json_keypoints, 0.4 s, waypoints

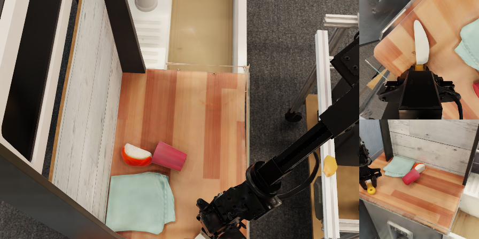R 262 201 16, 0 0 -100, 80 -60 0, 21. Camera 317 322 782, 4 -37 -93, -100 -10 0
{"arm": {"points": [262.2, 201.3, 136.1, 246.0, 213.5, 16.1, 278.6, 189.0, 16.1]}}

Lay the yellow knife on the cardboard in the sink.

{"arm": {"points": [263.5, 200.5, 167.5, 253.2, 208.9, 47.6, 273.5, 193.7, 47.4]}}
